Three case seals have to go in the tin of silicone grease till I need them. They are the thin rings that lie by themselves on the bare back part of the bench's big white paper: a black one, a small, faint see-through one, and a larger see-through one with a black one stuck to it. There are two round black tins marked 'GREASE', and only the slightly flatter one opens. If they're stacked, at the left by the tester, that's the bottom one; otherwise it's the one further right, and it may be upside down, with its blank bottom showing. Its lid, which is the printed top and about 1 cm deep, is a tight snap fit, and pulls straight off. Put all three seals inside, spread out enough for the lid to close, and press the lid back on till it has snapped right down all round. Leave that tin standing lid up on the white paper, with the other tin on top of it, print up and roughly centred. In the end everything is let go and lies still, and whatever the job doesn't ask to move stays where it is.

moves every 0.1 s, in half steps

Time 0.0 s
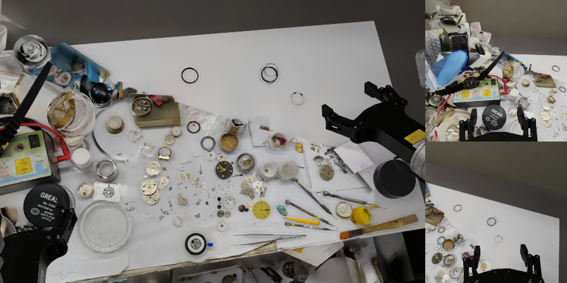C573 R568642310461560570587500548071e637628205 L462642270483558580598499521070e479633144

R523514485495490493500
R545526470487478487500
R549524478490484487500
R550524479491484485500
R552530467487478484500e599424518
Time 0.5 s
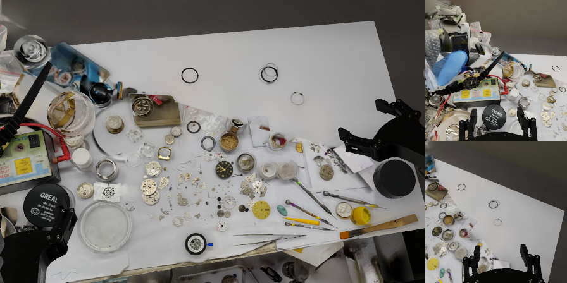C573 R575647303456570557578499562071e651620206 L462642270483558580598499521070e479633144

R552524477491484485500e586426518
R556528478491482482500
R555534467487476484500
R552526477491484485500
R551528475490484484500
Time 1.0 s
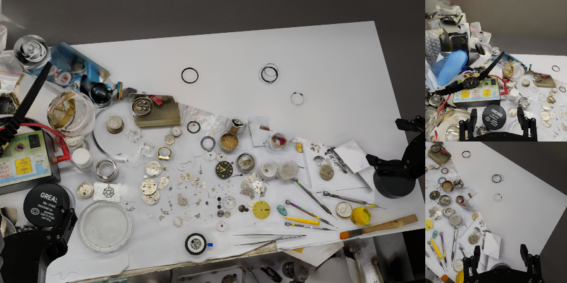C573 R587654297456579542566497575071e668601210 L462642270483558580598499521070e479633144

R555532467487478484500e551404526
R552528477491482485500e542414524
R551530475490482484500
R550528471489480486500
R550526476490484484500
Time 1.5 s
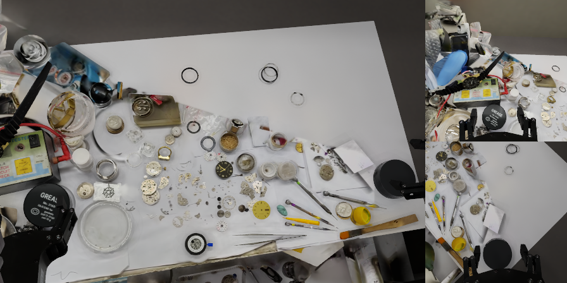C573 R598660290459587527552498585071e676584215 L462642270483558580598499521070e479633144

R530518485493492489500
R522512489495492493500
R523512488495490493500
R526514487495492493500
R520512491497492495500
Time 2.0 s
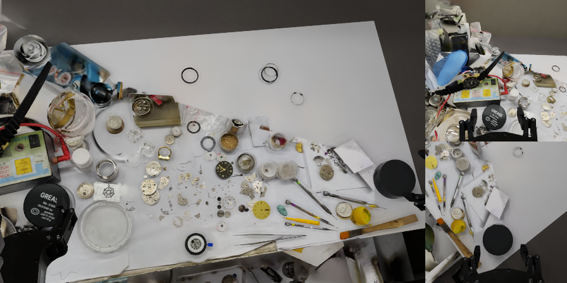C573 R604663286462590520545499589071e678577217 L462642270483558580598499521070e479633144

R518510491497494495500
R516508493497496495500
R513508493498496496500
R512506494498494496500
R512506494497494497500
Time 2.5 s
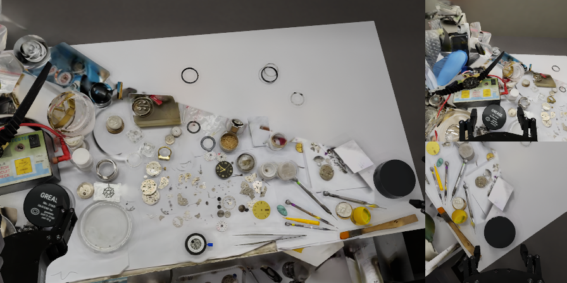C573 R607665284464592516541500591071e678575218 L462642270483558580598499521070e479633144

R508504499
R506502499
hold
hold
hold
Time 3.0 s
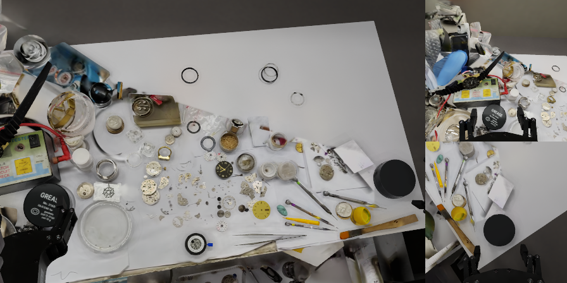C573 R608665284464592515540501592071e678574218 L462642270483558580598499521070e479633144

hold
R488514506
R478524511
R478518518
R484502520
R482500516
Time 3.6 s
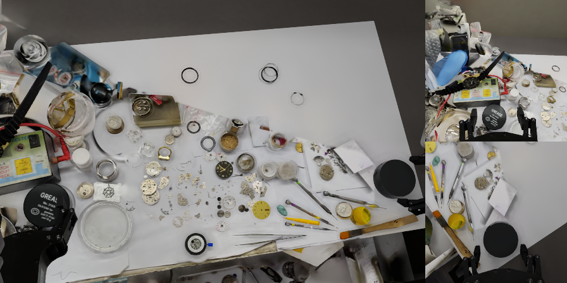C573 R604670286465592515540501592071e676577222 L462642270483558580598499521070e479633144

R484508510
R482508509
R488502508
R489502507
R488506506
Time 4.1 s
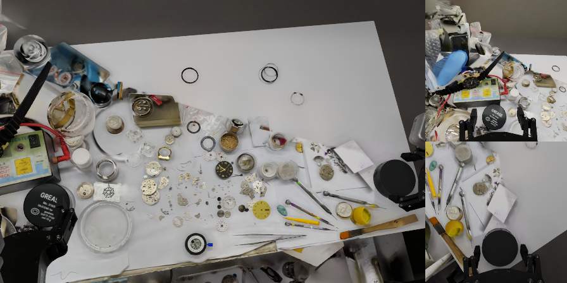C573 R601672287465592515540500592071e674582223 L462642270483558580598499521070e479633144

R485508506
R485506506
R492502504500502500460
R496500502500502500460
R499500502500500500460
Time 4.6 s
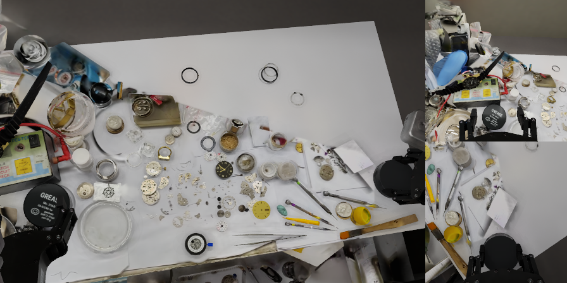C573 R599673288465592515540500592053e673585223 L462642270483558580598499521070e479633144

R497500500500500500460
R500500500500500500460
R500500500500500500460
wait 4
R494470501502500504490 L516496505502506488500
R489440501502498507490 L533492514502512476500
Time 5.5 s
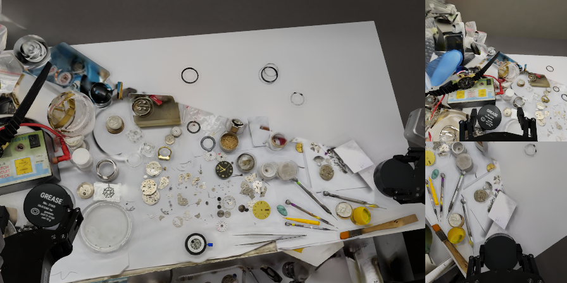C573 R598668288463591516541501591053e674584223 L465642270490558581598493518070e479633145

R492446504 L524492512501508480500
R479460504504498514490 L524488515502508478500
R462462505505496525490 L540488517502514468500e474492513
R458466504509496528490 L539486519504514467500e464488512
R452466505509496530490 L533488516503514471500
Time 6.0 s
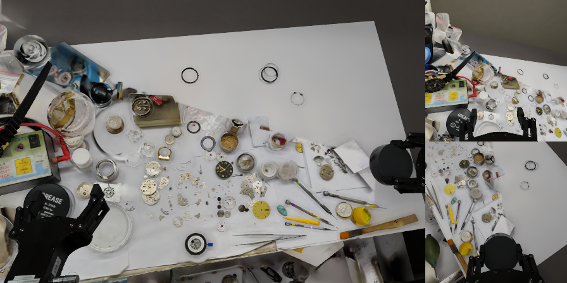C573 R589656290446582520537502593053e676580221 L475639274515556582594467506070e475632149

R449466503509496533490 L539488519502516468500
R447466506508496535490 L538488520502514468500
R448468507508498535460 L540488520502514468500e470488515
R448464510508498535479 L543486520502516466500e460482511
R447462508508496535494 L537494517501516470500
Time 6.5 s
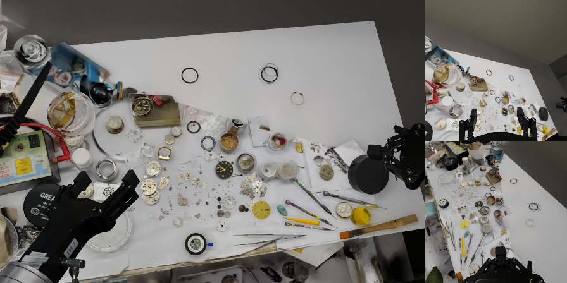C573 R575647292422559523532505595000e675587217 L487635279543545578579440491070e471631153

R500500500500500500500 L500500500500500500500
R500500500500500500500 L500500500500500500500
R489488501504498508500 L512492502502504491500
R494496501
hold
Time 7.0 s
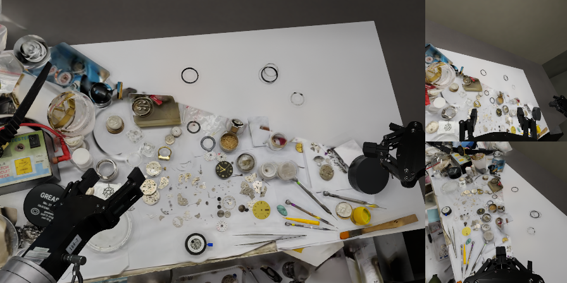C573 R573645292420556523531505595000e674589216 L488634279545543578577438490070e470630154

hold
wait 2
R518516494502506491514
R534532486503512484514
R540542473501514480525
R542544470499514479517
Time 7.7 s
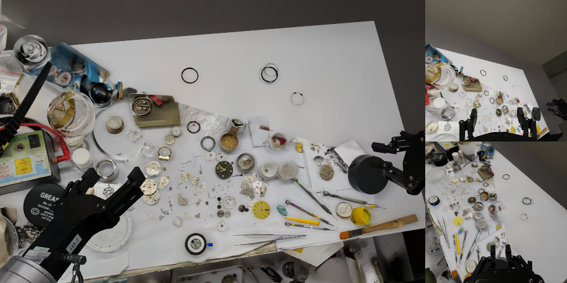C573 R580651291430563532540498591021e676586211 L489634279545543578577437490070e470631154

R541544469501514480524
R540542470502514481516
R535538472501512483524
R529532477499510486517
R522524482499508489510
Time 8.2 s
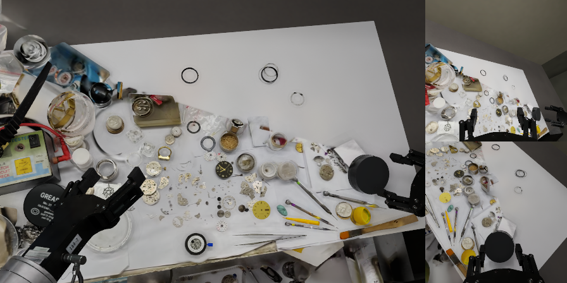C573 R590660286445573541550490586054e677585204 L489634279545543578577437490070e470631154

R512512489501504493500
R509510489501504496515
R512512492501506496515
R512512492499504494510
R509510492499504494500
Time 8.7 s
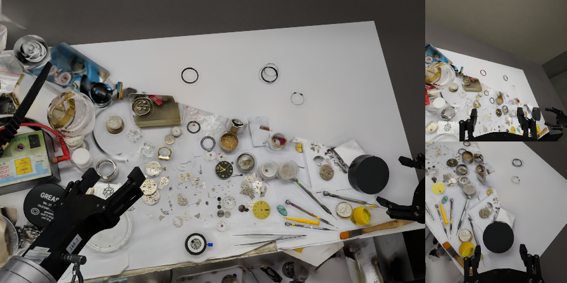C573 R593663284450575544553486584069e677585202 L489634279545543578577437490070e470631154

R508510493501504496500
R508510491501502496500
R508510491501502496500
R503506493
R499504494
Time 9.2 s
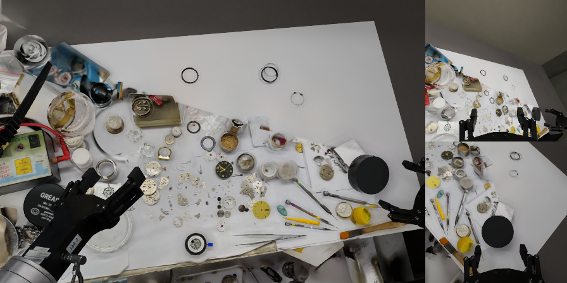C573 R595665283454576545554484582069e677586200 L489634279545543578577437490070e470631154

hold
hold
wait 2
R487508507501500498500
R476514514
R474512520
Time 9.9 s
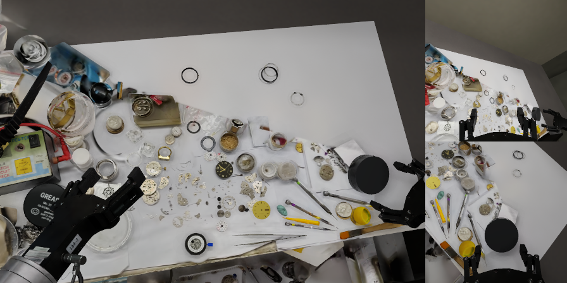C573 R592668284454577545554484582069e676588203 L489634279545543578577437490070e470631154

R486504517
R490502515
R489504514501500498500
R487504513
R491500511
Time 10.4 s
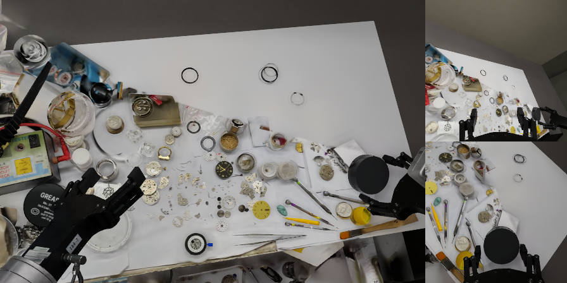C573 R589669287454577546554483582069e674592206 L489634279545543578577437490070e470631154

R492502509
R492504509
R491504511
R492502509
R495502506500502500460
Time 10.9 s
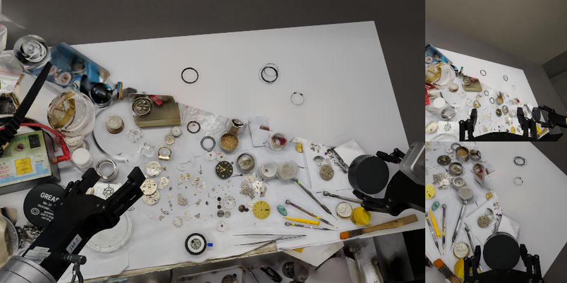C573 R587670288455577546554483582063e673594207 L489634279545543578577437490070e470631154

R499500504500502500460
R500500503500500500460
R502500501501500498460
R502500501501500498460
R500500500500500500460
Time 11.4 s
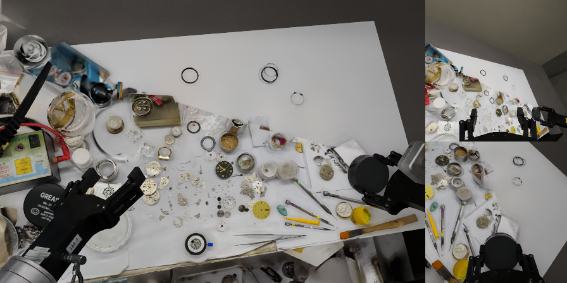C573 R587670289455576546554482582054e673594207 L489634279545543578577437490070e470630155

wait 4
R496470502500498503490 L518496507502508488500
R492442501502498507490 L537490515503514474500
R479438506506494515490 L542490518501514470500
R468456505505490519490 L542490518501514467500e469484519
R460462509505490525490 L545490518501516467500e461478520
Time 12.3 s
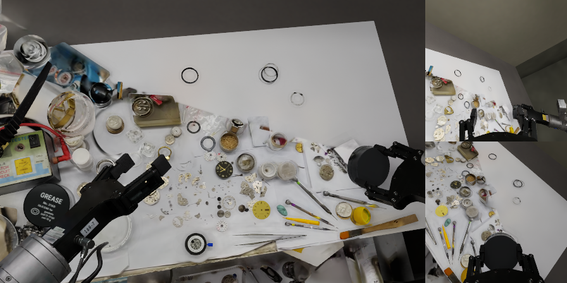C573 R581658289443568545552487585054e674592207 L499631283563527572557420480070e468629159

R457460512507490529490 L537500515500516474500
R456458513509490530490 L541492516503516471500
R455460515509490530490 L542490518502514468500
R453460513506488531490 L543492520500514469500e490490538
R452460515508488532490 L545490518500516469500e486486540
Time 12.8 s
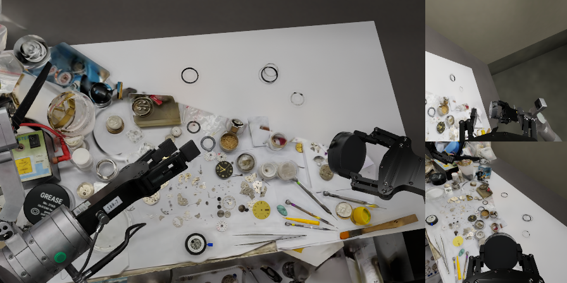C573 R568647292422546541544494590054e672596207 L510627287578505563528408472070e466627168

R452456518508490532490 L540496517501516473500
R452458515508490532490 L542492518501514470500
R451456517509490533490 L546492519502516468500
R451458517508490532490 L546492519502516468500e512490556
R451456517508488532490 L543492520501516470500e513488557
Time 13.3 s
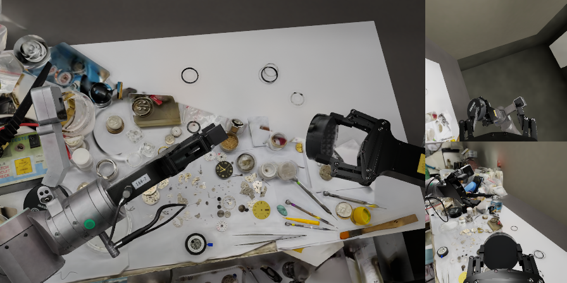C573 R555636294408519534534500594054e664607210 L520624291584479551496406468070e469626180

R451454517508488532490 L545494518500516472500
R451454519508490532490 L528498513500508484500
R449452518509490533490 L512504504
R453456516508490532490
R460464514505492525490 Le486492501
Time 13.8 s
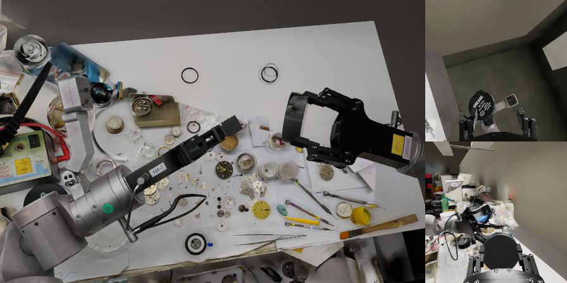C573 R543625297403491524524501597054e652617216 L525623294583470547485407468070e471625186

R469470513505494519490 Le485490503
R481482508503496513490 L500506497
R485486506502498510490
R483486505501498511490
R483484505501496511490
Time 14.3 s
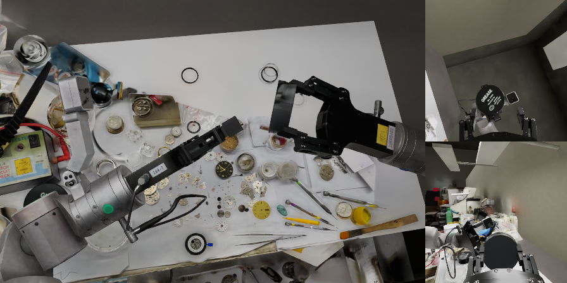C573 R538621298404479520520501598054e645621219 L525624293584471547485406468070e470624187

R486488504501496508490
R489488507502498507490
R489488504502498507490 Le487492503
R489488504501498508490 Le487490503
R489490504501498508490
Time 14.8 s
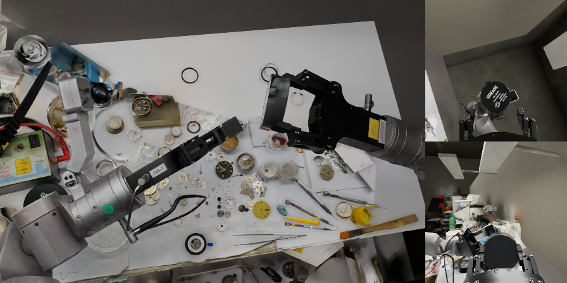C573 R535618299405473517517501598054e641623221 L525624293584471546485406468070e468623187

R493496502
hold
hold
hold
hold
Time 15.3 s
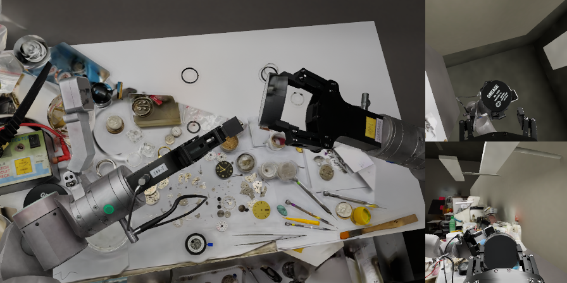C573 R535618299406472517517501599053e640623221 L525623293584471546485406468070e468623187

hold
L516494513
L528490520
L532486521
L523490519
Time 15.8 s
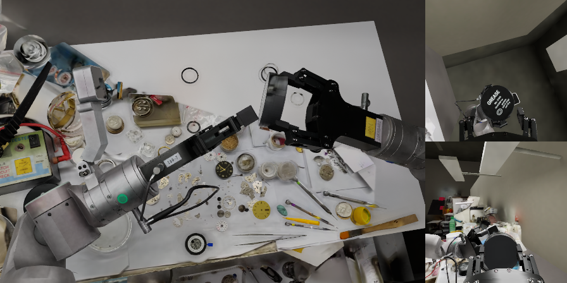C573 R535618299406472517517501599053e640623221 L529622297584471546486406468070e470623189

L517490517
L513492513
L508496509
L507496511
L508496512
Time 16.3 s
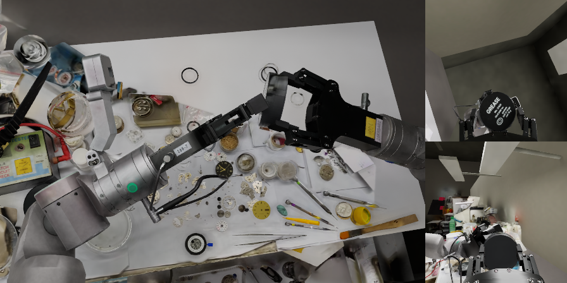C573 R535618299406472517517501599053e640623221 L532620299584471546486406468070e472622192

L511494512
L511496512
L507498508
L503500503498500499460e493494505
L502500501498500499460e493494502
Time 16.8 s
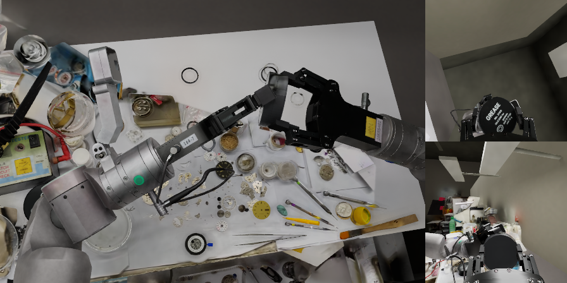C573 R535618299406472517517501599053e640623221 L533619301583470547485406468065e473621194

L501502498500502500460
L500502500500500500460
L500502500500500500460
hold
hold
hold
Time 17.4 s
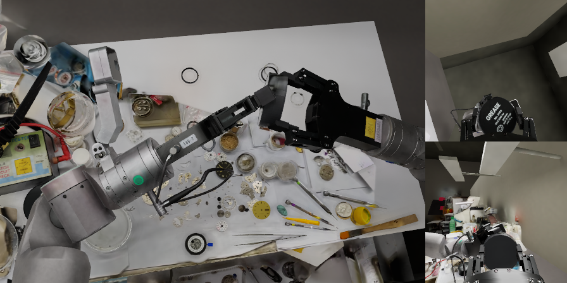C573 R535618299406472517517501599053e640623221 L533619301583470546485406468065e472621194

hold
R500500500500500500517
R500500500500500500517
R502500501500500500515
hold
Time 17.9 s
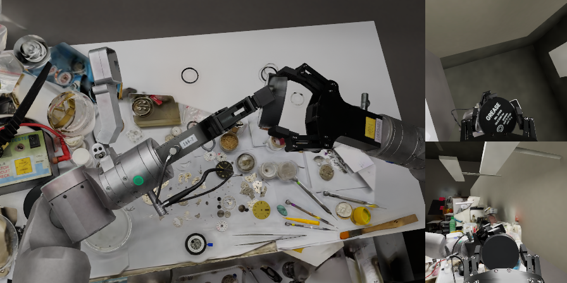C573 R535618299406472517517501599069e641623221 L533620301583471546485406468065e472621195

hold
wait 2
R525508497 L489502504500500503490
R549518493500500497500 L479506506501500506490
R548536501499500486500 L481518511507502516490
R536540509498498477500 L493528512510502526490
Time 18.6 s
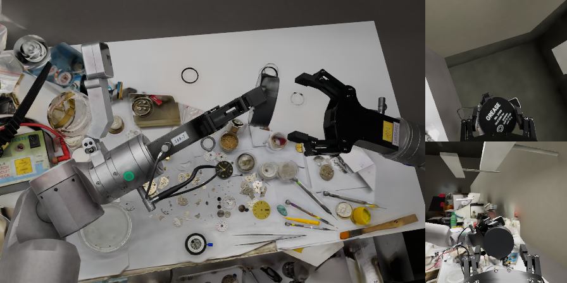C573 R542622299404477516516501599069e645621221 L531622302586476545492407465065e471618197

R526542519497496469500 L499530517512502533490
R522542523496496466500 L503532515514504534490
R520540524496498466500 L502532517514504534490
R518542525498498465500 L505530517515504533490
R518538522499494466500 L505530517515504533490
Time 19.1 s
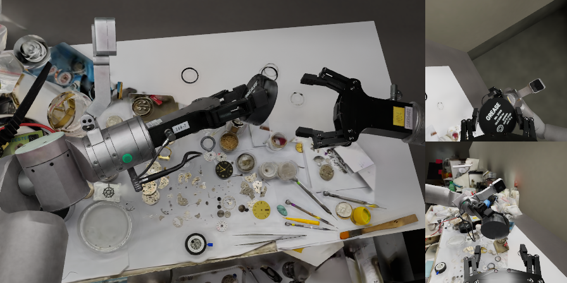C573 R547634304401507513513500599069e651614226 L532631306592498540519414453065e470611204

R518536525498494468500 L506532515514504534490
R520538526496496466500 L507530516514504534490
R518538525498496465500 L507530516514504534490
R518538525498496465500 L506530515515504535490
R520536526496496466500 L506530515516506534490
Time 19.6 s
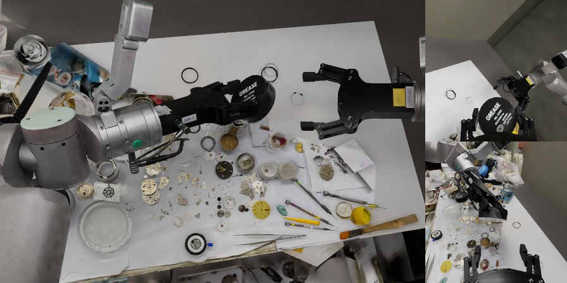C573 R552645309408538508509501600069e652608235 L533640310590522538542430442065e469606209

R515534525498498470500 L507530516515506533490
R508532525500498474500 L507530516514504534490
R486538517499498482500 L504526514512504530490
R469538513499498489500 L508518509511504522490
R465536505498498493500 L505516509509502518490
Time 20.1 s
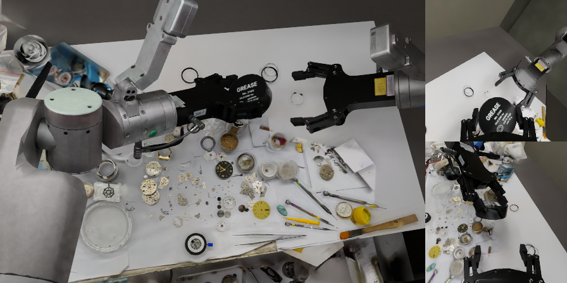C573 R551655314416554506508501600069e647607242 L534647314583541539556450434065e470602212

R473526504 L505512504507502513490
R486512501 L505514507508504519490
R494504501 L505520509510504523490
L507516511509502520490
L507508503505502509490
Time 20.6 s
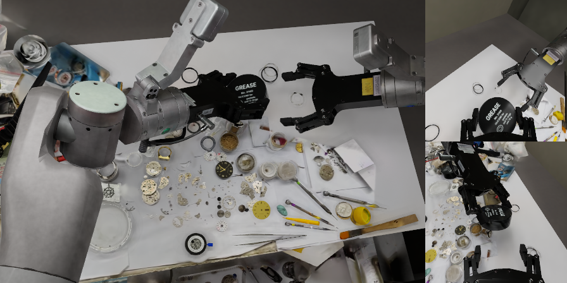C573 R548657315417555506508501600069e644608243 L535652316576551540561464430065e471601213

L506506502504502508490
L503510505506502512490
L505510507507502513490
L505512507507502513490
L505512504507504513490
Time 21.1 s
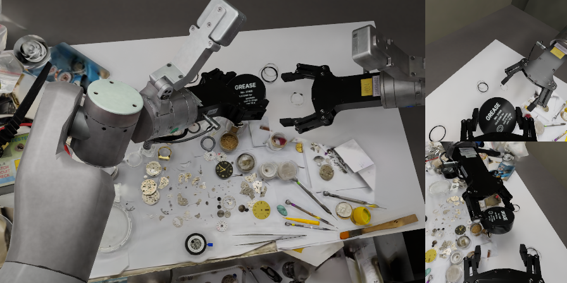C573 R548657314417555506508501600069e644608243 L535655317570557542564474427065e472600214

L504506501504502508490
L504500501
hold
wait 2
R477504500
R460508501
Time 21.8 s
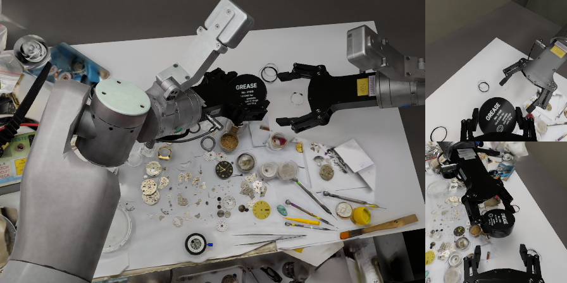C573 R546658315417555506508501600069e643609244 L536656317569559542564477427065e472600214

R457506499
R465504502
R472504503
R476504501
R484504500
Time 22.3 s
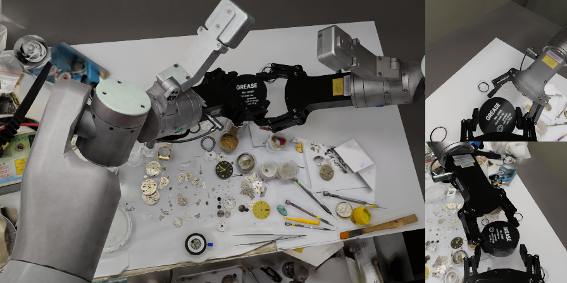C573 R538660315417555506508501600069e637611245 L536655317569559542564477427065e472600214

R487502500
R487502503
R486504501
R486504501
R487504500
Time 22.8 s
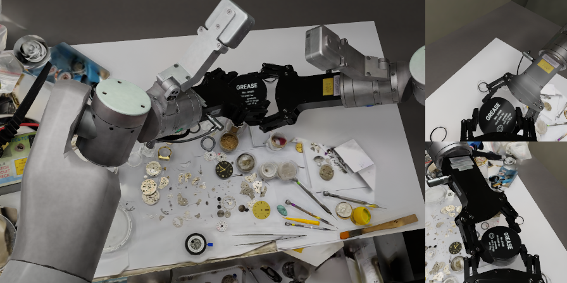C573 R535660315417555506508501600069e635611246 L536655317569559542564477427065e472600214

R492500501500500500460
R497500500500500500460
R500500500500500500460
R500500497500500500460
R500500497500500500460
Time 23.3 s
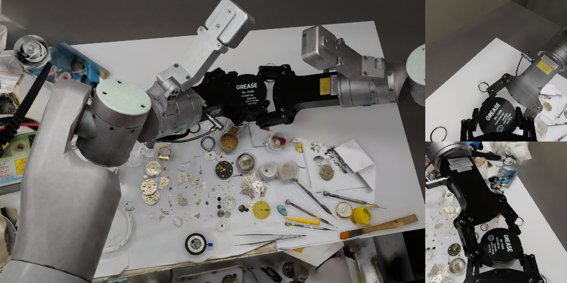C573 R534661316417555507508500600057e634612246 L536655317569559542564477427065e472600214

R500500497500500500460
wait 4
R500504500 L497492500
R503508500 L494486501
R503510500 L493480502
R507516501 L493476502
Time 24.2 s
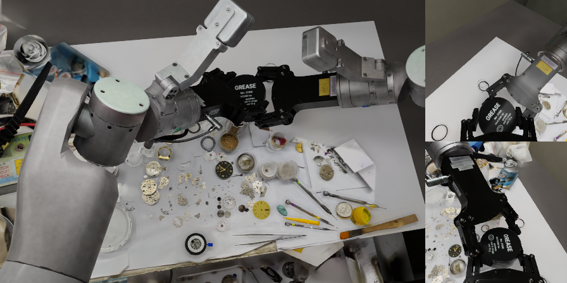C573 R533660315416554506507500600056e634612246 L535655316569560541564477427065e471600214

R509520502 L495474503
R513524503 L495472506
R516526503497502495490 L497472507
R509514502 L495484503
R506508505 L492488501
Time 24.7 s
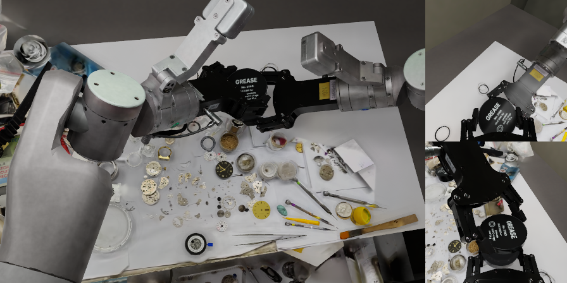C573 R535664315417555505507501600056e634612246 L534650317569559542564477427065e469598214

R503506505 L492488501
R502504504 L493494502
L494500501
L496500502
L496500502
L496500502
L496500502
hold
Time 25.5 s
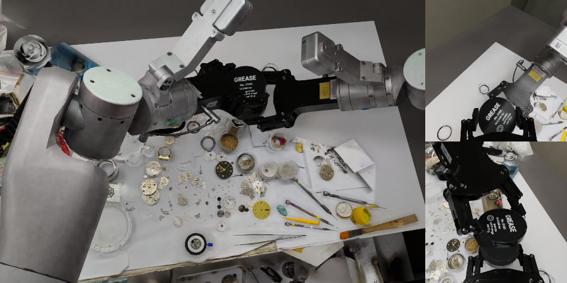C573 R535664315417555506507501600056e633612246 L534649317569558542564477427065e468598213

hold
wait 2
R487510526500506500490 L492488488499496502490
R473520550500510500490 L484474479499492504490
R467516550500510500490 L486470479501494506490
R474522538500506503490 L483494461498486509490
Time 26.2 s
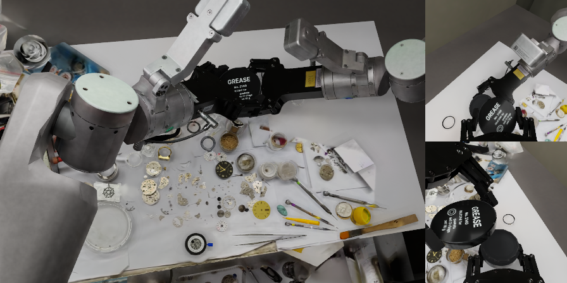C573 R531668324417555511513501599056e626612249 L530645314564562546570479432065e463599209

R480534531500504503490 L477514443498478512490
R491530518 L486518450499486507490
R493518505 L489516450497488507490
R497516503 L480520442496480512490
R500516500 L488516452498486509490
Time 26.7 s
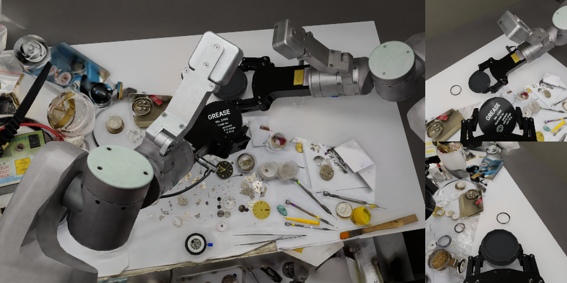C573 R529675327417555512514501599056e619612251 L524649302548569554582485445065e456607195

R500506500 L487518449498486509490
L477520443498478512490
L489518450497484507490
L491518451498486506490
L482514452500482510490e494516459
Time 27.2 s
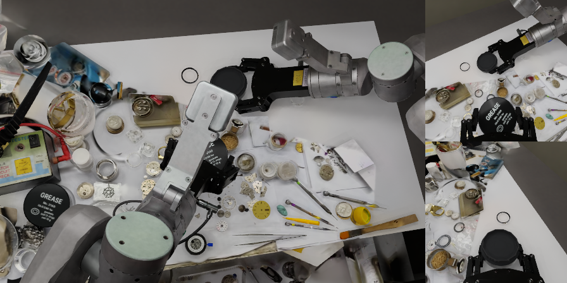C573 R529675327417555512515501599056e618612252 L518653290532573560592493460065e456615185

L486520450497484507490e491508464
L494510472499494504490
L496510476499494504490
L493508477499492507490
L499510473499494504490e490496490
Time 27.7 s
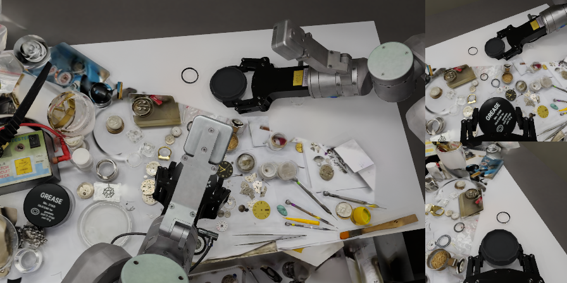C573 R529675327417555512515501599056e618612252 L515656283522576562595497469065e455617179

L499506479499494502490e485488493
L493506484499496504490
L497504487500496503490
L499506486500496503490
L500506484499496502490e490492497
